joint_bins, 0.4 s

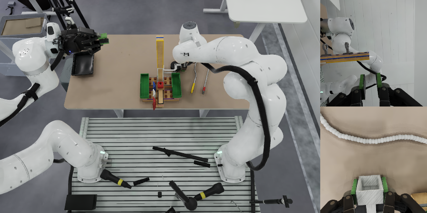R joints 27 21 -1 -111 0 132 118, 559 -146 13, 0 -1 -100, -100 1 0, 41. L joints -40 -53 35 -148 -69 121 13, 382 231 453, 19 -98 2, -1 1 100, 20. Camera -192 -1 1043, 41 1 -91, 0 -100 -1

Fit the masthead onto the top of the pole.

125 112 130 130 137 114 121 2 128 128 128 128 128 128 128 62
